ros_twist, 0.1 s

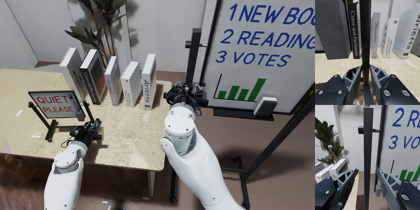R 609 1 366, 98 -9 -17, -9 -100 0, 44. L 577 430 77, 98 1 -20, 1 -100 0, 16. Camera 79 38 852, 64 9 -76, 14 -99 0

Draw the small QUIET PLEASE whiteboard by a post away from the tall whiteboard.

right_twist: {linear: {x: 0.000, y: 0.000, z: 0.000}, angular: {x: 0.00, y: 0.00, z: 0.00}}
right_gripper: {position: 0.044}
left_twist: {linear: {x: -0.002, y: 0.028, z: 0.000}, angular: {x: 0.00, y: 0.00, z: 0.00}}
left_gripper: {position: 0.000}
